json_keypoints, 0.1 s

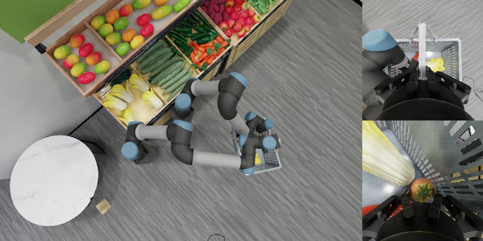R -495 -439 257, 13 49 -86, 89 33 32, 57. L -592 -434 508, -14 -22 -96, -85 53 0, 17. Camera -286 42 1839, 15 -14 -98, -69 -72 0
{"right": {"points": [-510.7, -497.1, 360.3, -529.1, -451.6, 244.2, -461.1, -426.1, 268.9]}, "left": {"points": [-575.3, -406.8, 623.3, -607.6, -423.6, 507.5, -576.1, -443.5, 507.5]}}

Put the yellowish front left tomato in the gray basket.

{"right": {"points": [-511.5, -497.5, 358.5, -510.8, -444.6, 249.2, -478.8, -432.8, 261.1]}, "left": {"points": [-575.4, -406.9, 623.1, -600.5, -428.1, 507.2, -583.3, -438.9, 507.2]}}
